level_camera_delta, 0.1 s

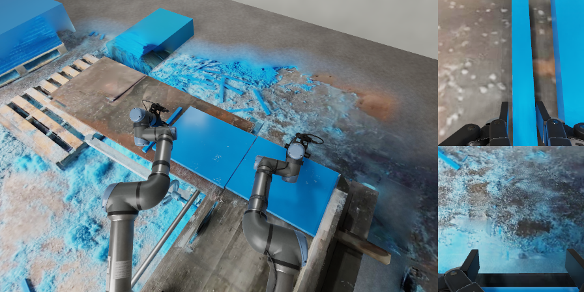R 461 1202 809, 32 78 53, 85 0 -52, 87. L -338 1194 1002, 27 83 49, 88 -1 -47, 30. Camera 1216, 0 82 57, 100 0 0

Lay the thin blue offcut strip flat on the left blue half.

R498499496500500500500 L500498501501500500482
